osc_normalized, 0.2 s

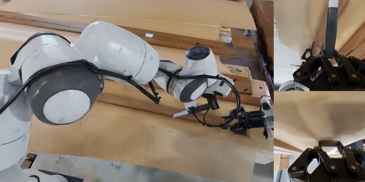R 447 -359 18, 4 77 -64, -100 5 -1, 49. L 461 -266 140, 8 -43 -90, 96 27 -4, 28. Camera 6 -20 812, 56 12 -82, 20 -98 -1

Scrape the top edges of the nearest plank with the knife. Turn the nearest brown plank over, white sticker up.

[0.000, 0.000, 0.000, 0.000, 0.000, 0.000, 0.80, 0.002, 0.000, 0.000, -0.003, 0.001, 0.007, 1.00]
